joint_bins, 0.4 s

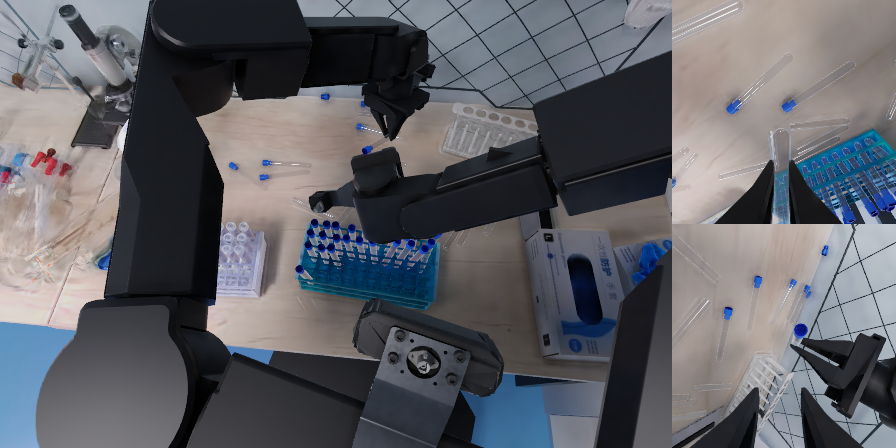R joints -107 -2 120 -113 -46 -12 73, 504 98 188, 75 17 -64, 52 45 73, 29. L joints 95 -21 -112 73 118 23 -78, 622 112 132, -22 -6 -97, -36 -92 14, 10. Torso joints 120. Base. Camera 160 35 722, 39 17 -91, 33 -94 -4

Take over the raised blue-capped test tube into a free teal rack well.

132 132 128 133 142 138 133 76 129 142 131 120 136 146 124 0 128 128 128 128
